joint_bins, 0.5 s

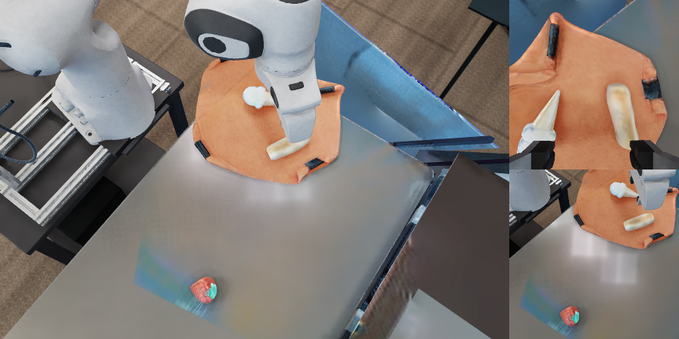R joints 22 -12 3 -170 0 158 18, 298 138 101, 1 0 -100, 79 -62 1, 57. Camera 502 -226 795, -22 31 -92, 81 58 0

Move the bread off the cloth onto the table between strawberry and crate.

125 136 122 135 126 131 102 190
